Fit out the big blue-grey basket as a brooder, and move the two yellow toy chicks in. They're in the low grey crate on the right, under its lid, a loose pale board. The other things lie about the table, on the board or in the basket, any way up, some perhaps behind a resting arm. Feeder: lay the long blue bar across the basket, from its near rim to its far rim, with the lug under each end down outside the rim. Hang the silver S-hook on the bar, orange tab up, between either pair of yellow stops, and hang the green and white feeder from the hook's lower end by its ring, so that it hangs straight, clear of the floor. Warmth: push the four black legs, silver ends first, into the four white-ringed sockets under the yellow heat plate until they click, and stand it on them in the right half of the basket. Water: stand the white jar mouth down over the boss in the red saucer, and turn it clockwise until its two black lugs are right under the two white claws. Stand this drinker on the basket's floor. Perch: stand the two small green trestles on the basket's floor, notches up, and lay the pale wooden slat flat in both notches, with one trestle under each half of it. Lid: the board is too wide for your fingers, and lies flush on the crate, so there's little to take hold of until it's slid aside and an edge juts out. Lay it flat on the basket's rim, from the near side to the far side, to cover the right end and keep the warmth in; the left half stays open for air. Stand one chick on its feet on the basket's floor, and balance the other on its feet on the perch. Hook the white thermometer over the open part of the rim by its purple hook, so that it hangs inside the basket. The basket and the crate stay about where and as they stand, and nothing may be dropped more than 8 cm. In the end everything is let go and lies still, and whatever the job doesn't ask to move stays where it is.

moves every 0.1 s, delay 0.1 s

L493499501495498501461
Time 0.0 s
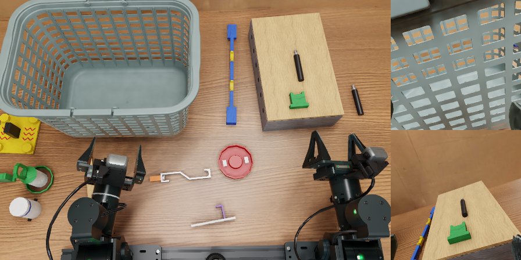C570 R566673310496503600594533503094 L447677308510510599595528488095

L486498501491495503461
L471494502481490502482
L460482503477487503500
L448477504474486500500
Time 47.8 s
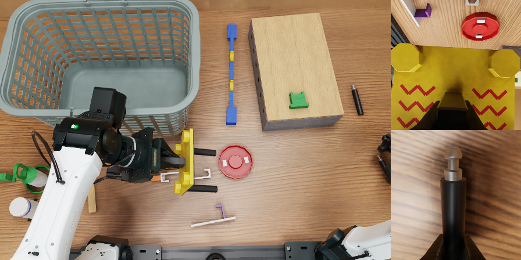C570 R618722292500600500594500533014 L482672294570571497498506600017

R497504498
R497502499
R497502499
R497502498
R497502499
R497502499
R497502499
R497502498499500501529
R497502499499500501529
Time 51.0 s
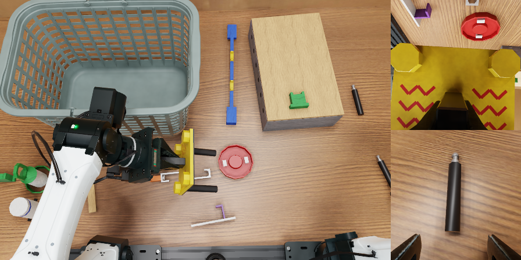C570 R620717285476572566595503531054 L482672294570571497498506600017

R501495503503499498500
R501495503
R502496502
R502497502
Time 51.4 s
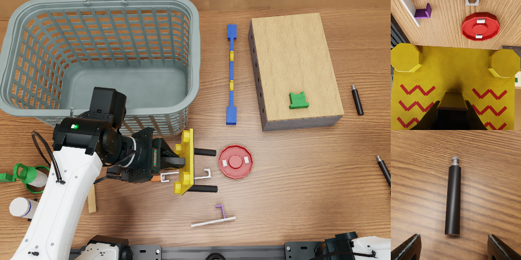C570 R620716285476570567595502531054 L482672294570571497498506600017

R501497501
R501498501
R501498500
R501498500
R501498500
hold
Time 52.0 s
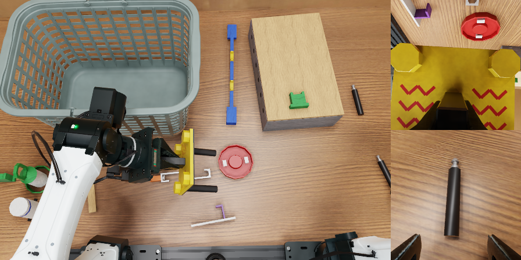C570 R620716286477570568595501532054 L482672294570571497498506600017

hold
hold
hold
R499502504499502499500
R497505508499503498500
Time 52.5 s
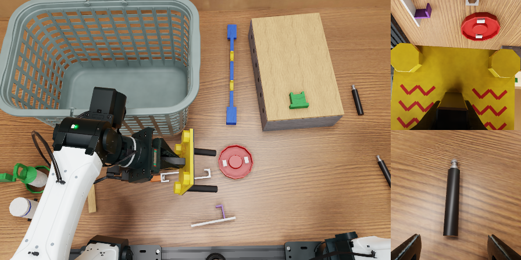C570 R621716286478570568595499532054 L482672294570571497498506600017

R491513513499505502500
R487520515498506506500
R487519512498506508500
R488516509498505509500
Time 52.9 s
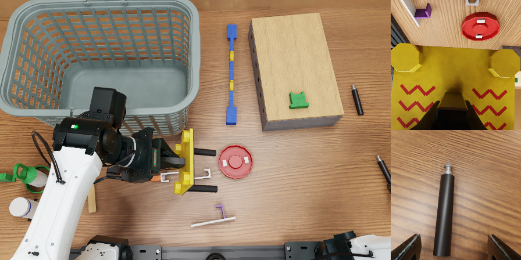C570 R620719291483571568594492532054 L482672294570571497498506600017

R491512504498505509500
R492510501498504509500
R493509498498504508500
R494508498498503507500
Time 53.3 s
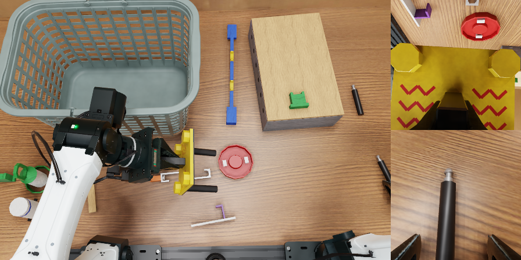C570 R619721293483571568595495530054 L482672294570571497498506600017

R494508498499502506500
R495508498499502506500
R496506499499502505500
R498503499499501503500
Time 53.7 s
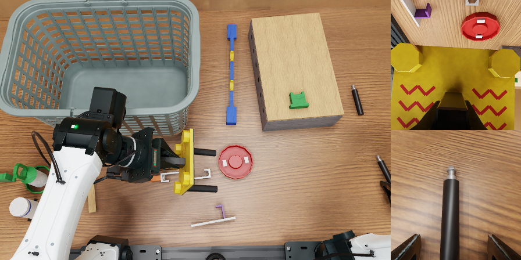C570 R618722292481571568596499528054 L482672294570571497498506600017

hold
R499501500500500501460
R500501500500500500460
R500501499500500500466
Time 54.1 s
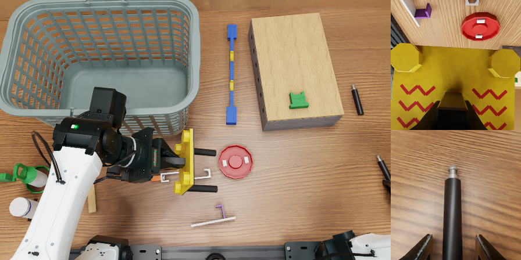C570 R618722292480571568596500528016 L482672294570571497498506600017

R500500499500500500484
R500500499500500500486
R500500500500500500486
R501500500500500499486
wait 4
R504492501500500498490
R508483502501500497490
R502473505501498497490
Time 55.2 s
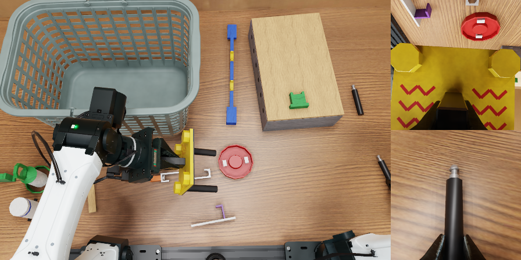C570 R617722292479571568596501528014 L482672294570571497498506600017

R499463509502497496490
R484462516502492497490
R467465520502488501490
R454469523502485503490
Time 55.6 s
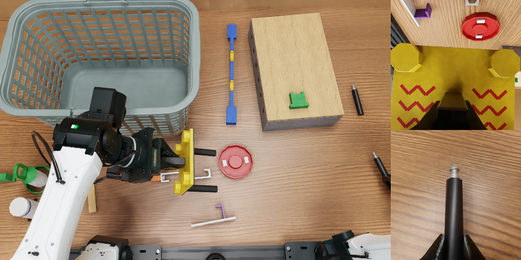C570 R610715294473570565594506533014 L482672294570571497498506600017

R449471523503483504490
R443473521503482506490
R440474518502481507490
R442471518504481505490
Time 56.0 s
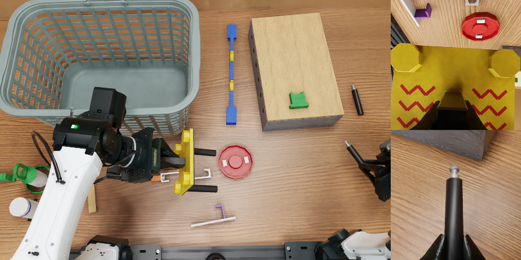C570 R589706301452568556582513555014 L482672294570571497498506600017

R444467518505480504490
R442465516506480504490
R442463515506479504490
R443460514508479504490
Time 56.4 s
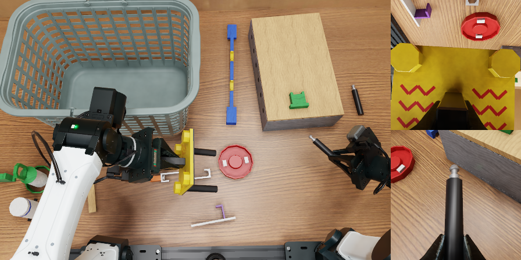C570 R571700304437564544567516573014 L482672294570571497498506600017

R443458514509479504490
R442456512511479504490
R441455511512479504490
R441453508512479505490
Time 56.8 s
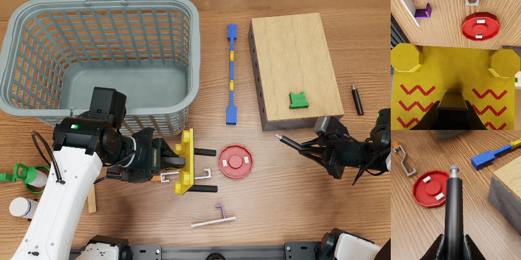C570 R551691306425560528543513589014 L482672294570571497498506600017

R441452507512479505490
R441452504512480506490
R440452503512481506490
R444456500509484506490
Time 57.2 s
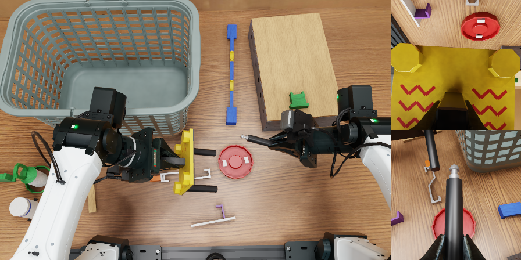C570 R531681306417555512517505598014 L482672294570571497498506600017

R448460499507487505490
R457468499504492504490
R464475500502496503490
R475482502
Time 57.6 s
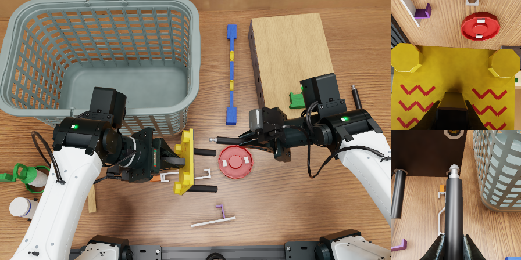C570 R514673304414550501501498600014 L482672294570571497498506600017

R483487503499502501490
R491488505
R495489505
R497490505
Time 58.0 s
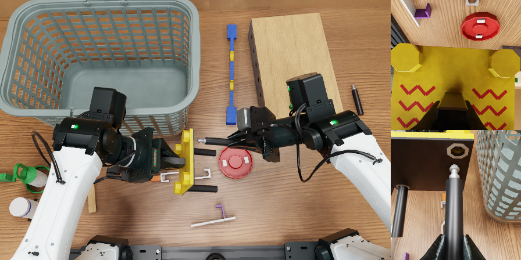C570 R509671304413549500501501600014 L482672294570571497498506600017

R497490505
R497490505503500500490
R497490505503500500490
R497490505504500500490
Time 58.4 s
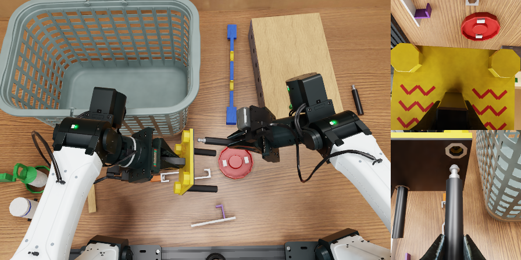C570 R509671304413549500501501600014 L482672294570571497498506600017

R498493503
R500497501
R500497501
R500498500
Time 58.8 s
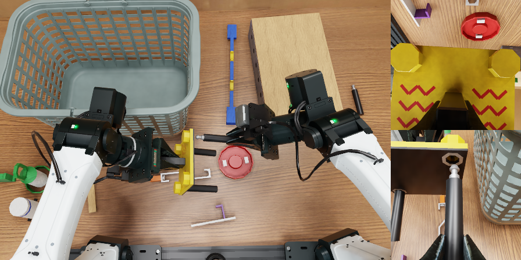C570 R508669305413550502501499600014 L482672294570571497498506600017

hold
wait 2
R497498499
R495497498
R493496498
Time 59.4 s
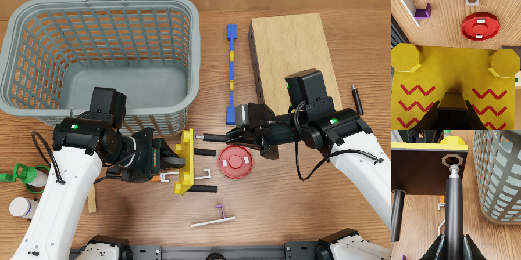C570 R508669305413550501501499600014 L482672294570571497498506600017

R494496500500501499490
R496496501
R499497502
hold
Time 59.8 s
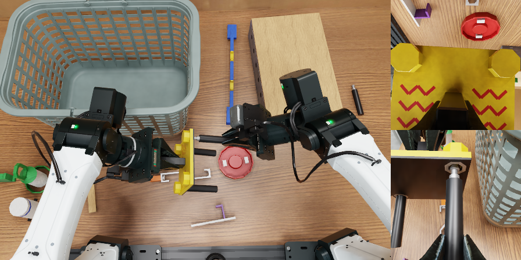C570 R506669304414551501501500600014 L482672294570571497498506600017

hold
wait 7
R497498500
R494497500
R494497499
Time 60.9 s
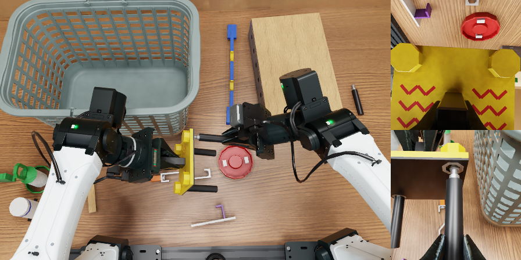C570 R505668304414551502501499600014 L482672294570571498498506600017

R493497500
R492498500
R493498500
R492498500
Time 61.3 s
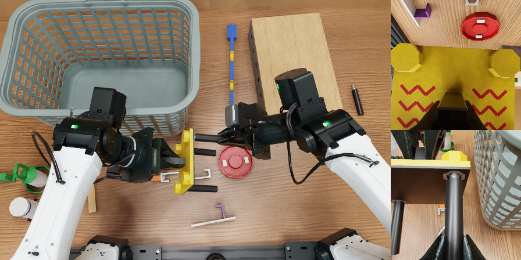C570 R504668304414551502502499600014 L482672294570571498498506600017

R491497500
R491497500
R490497500
R488496500
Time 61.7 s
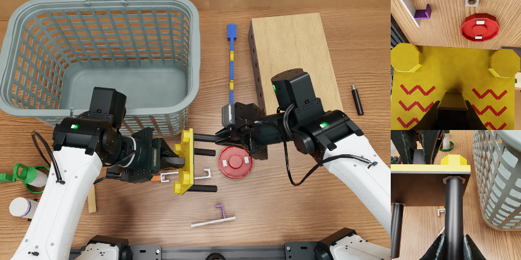C570 R503668305415552503503499600014 L481673294570571498497506600017

R488495500500498502490
R489494499500497503490 L503499499
R490494499500497503490 L503498499
R490494499500496503490 L504498498
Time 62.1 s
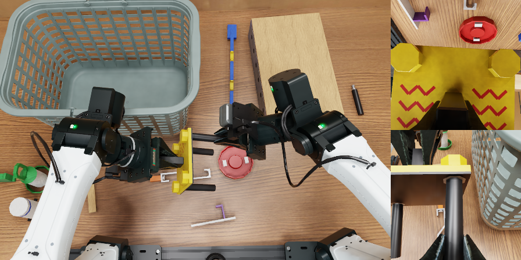C570 R502668305415553504504499600014 L481673295569572499496506600017

R490494499500496503490 L504498498
R490494499500496503490 L504498498
R490494498500496503490 L504498498
R490494498500496503490 L504498498
R490494498500496503490 L504498498
R490494498500496503531 L504498498
R490494498500496503531 L504498498
R492496498499497503522 L503498498
R499506498496499500500
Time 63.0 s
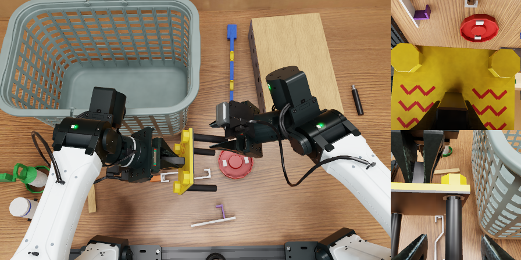C570 R499664305413550503501496600044 L481673294570571498497506600017

R501509499496500499500
R502507499
R509502498499501499500
R516499498500501499500
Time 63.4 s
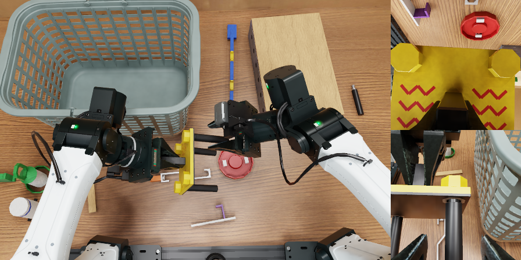C570 R499665305413550501500498600044 L482672294571571498498505600017

R530498499501502498500
R541495502504504498500
R551501506505508496500
R556510508504511494500
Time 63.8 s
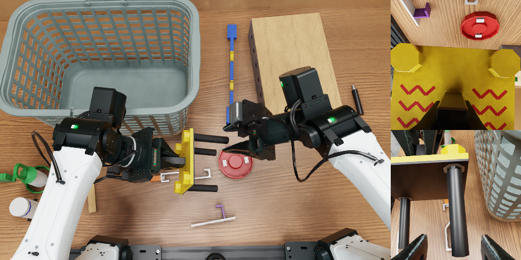C570 R510667304416554503507506600044 L482672294571571498498505600017

R560523514502515491500
R561534517499518489500
R562539521497521489500
R563541522494524489500
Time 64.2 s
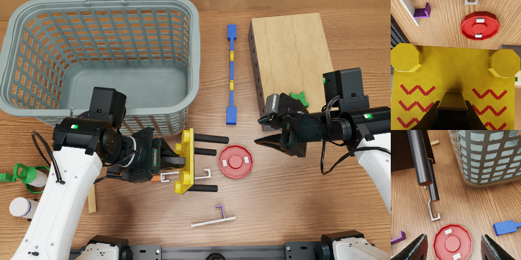C570 R527672310421559517526506596044 L482672294571571498498505600017

R565542520493526490511
R566543517492528491511
R568540513492531493506
R569538510491533495500
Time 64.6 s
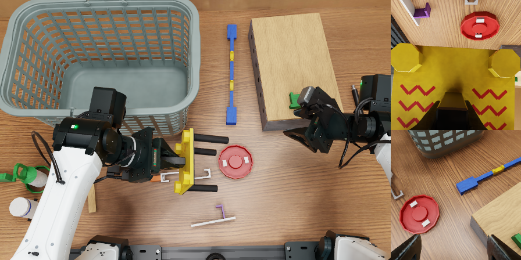C570 R548681319434565536553507585054 L482672294571571498498505600017

R571535506492534496500
R571534504492534497500
R571533502494533497500
R571533500494533498500
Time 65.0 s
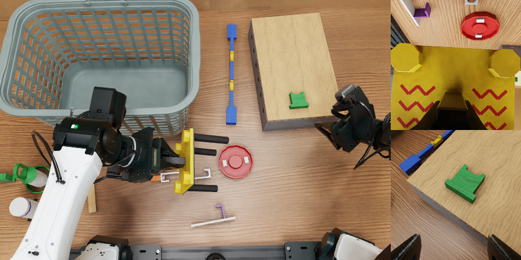C570 R574690325456568558582505557054 L482672294571571498498505600017

R569536498494533498500
R568538498495532499500
R560544502494529499500
R553549505494527500500
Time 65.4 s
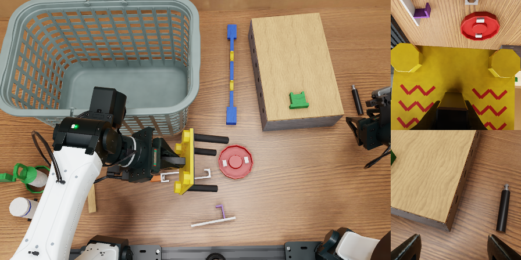C570 R596698330479567571596500528054 L482672294571571498498505600017

R537550512494521500500
R526548515494517501500
R514539511493511501500
R505529507494507501500
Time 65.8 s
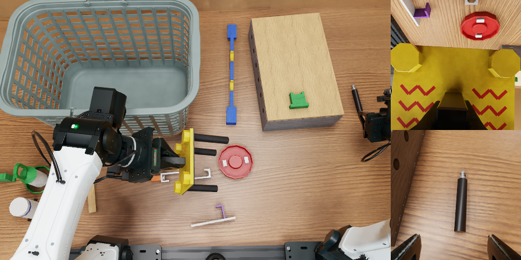C570 R606710336490568573599500513054 L482672294571571498498505600017

R504513505497505499500
R506504503499504498500
R506501501499503497500
R506501501499502497500
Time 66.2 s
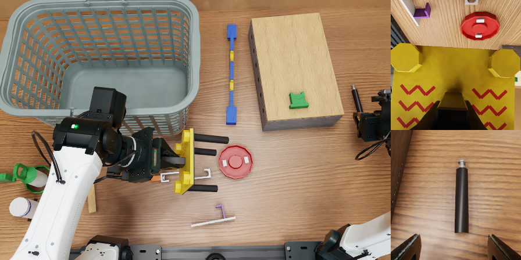C570 R606715337491570571599503510054 L482672294571571498498505600017

R506501501499502497500
R505501501499502497500
R504500501
R503500501
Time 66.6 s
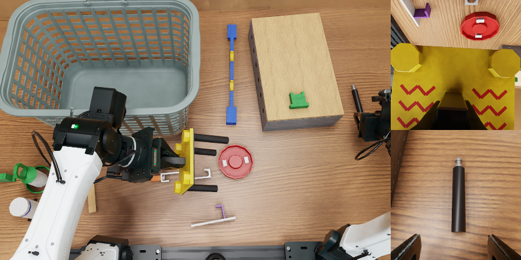C570 R606715337493571570600501509054 L482672294571571498498505600017

R502499501
R502499501
hold
hold
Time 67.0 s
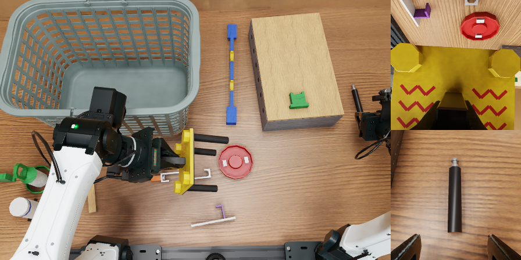C570 R607715338495571570600500508054 L482672294571571498498505600017

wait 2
R499505506
R499509511
R497516517
R497520520
R498518517
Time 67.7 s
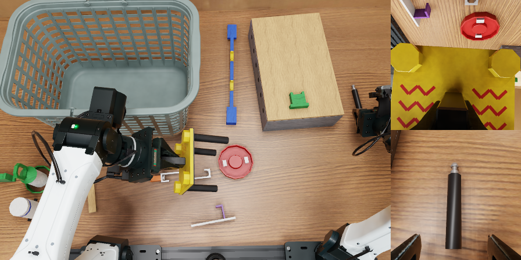C570 R607718342494570571600499509054 L482672294571571498498505600017

R499515512
R500508506
R500503503
hold
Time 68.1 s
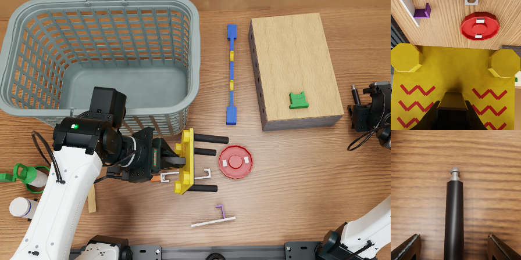C570 R606723347494571570600500508054 L482672294571571498498505600017

hold
hold
hold
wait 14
R500501499500500501460
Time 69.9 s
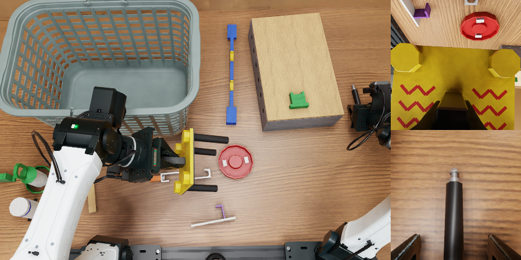C570 R606723347495571570600500508055 L482672294571571498498505600017

R500501499500500501460
R500501499500500501465
R500501499500500500484
R500501499499500500486
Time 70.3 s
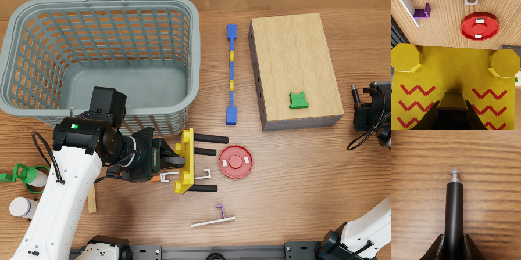C570 R606723347494571571600500508014 L482672294571571498498505600017

R501501499500500500486
R501501499500500500486
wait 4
R500493499
R499486499
R496474495
R494461490
R489445486507499497490
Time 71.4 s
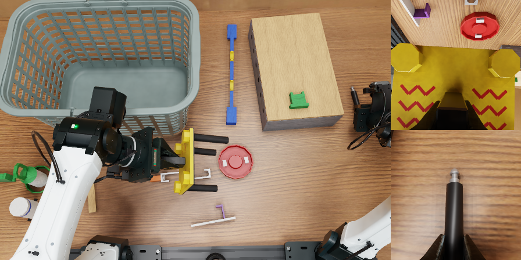C570 R605721345492573568600503508014 L482672294571571498498505600017

R485433484512498495490
R474434477512496494490
R466440473511493495490
R455451469508489496490
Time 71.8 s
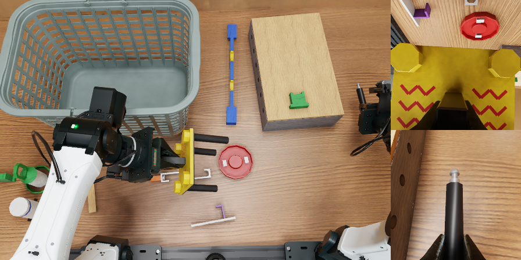C570 R600704338495569573600498508014 L482672294571571498498505600017

R449459468507486496490
R443468467505482496490
R441474467504480497490
R439478466503477496490
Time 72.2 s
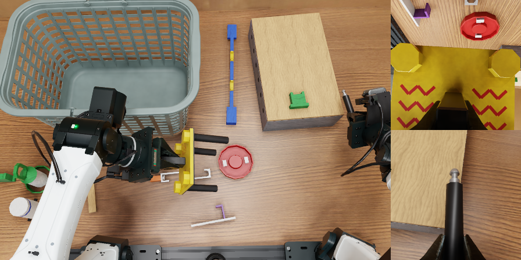C570 R582693326485568572597496524014 L482672294571571498498505600017

R439480465502475496490
R441475465504472495490
R443470466506471495490
R446466465509469495490
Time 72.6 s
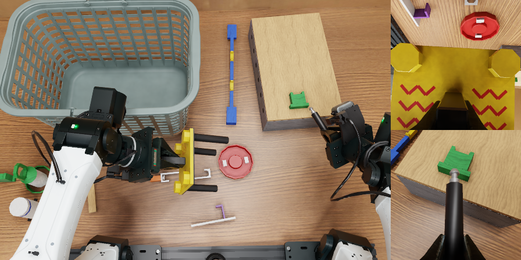C570 R565689314471571564589496545014 L482672294571571498498505600017

R447462465512468496490
R448458464514466498490
R447458461514465500490
R446462462512462504490
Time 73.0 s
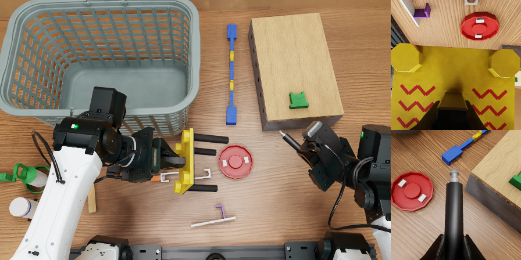C570 R546682299451571551566492575014 L482672294571571498498505600017

R444466463510460508490
R440469468508459514490
R436470469505458518490
R438472473502462520490
